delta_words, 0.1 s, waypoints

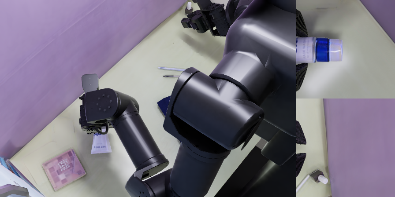R 147 1090 900, -34 71 62, 79 -14 59, 16. L -165 1155 488, -3 97 25, 99 0 11, 45. Camera 1220, 0 89 46, 100 0 0

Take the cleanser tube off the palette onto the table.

R right 0 tipaway 0 open 1 L right 39 down 7 away 40 tipnear 2 tipright 1 close 13
